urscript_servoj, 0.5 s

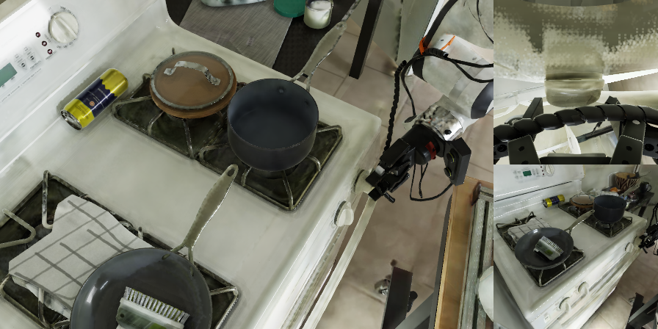R joints -21 32 -34 -143 70 86 -81, 318 -102 -60, 48 84 -27, -25 -16 -96, 68. Camera 380 452 785, 20 -51 -84, -93 -36 0
servoj([-0.3666, 0.5602, -0.5982, -2.4990, 1.2185, 1.5051, -1.4129])
rq_move(61)

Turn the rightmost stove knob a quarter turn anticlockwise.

servoj([-0.3718, 0.5809, -0.5981, -2.4739, 1.2308, 1.4799, -1.4181])
rq_move(63)
